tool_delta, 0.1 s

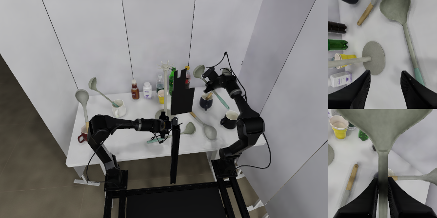R 260 757 942, -23 67 70, 73 -36 58, 12. L 15 901 756, 26 73 63, -2 66 -75, 45. Camera 1044, 0 71 70, 100 0 0

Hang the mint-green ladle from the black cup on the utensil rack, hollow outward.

R534425496518506462488 L565489534517498531499
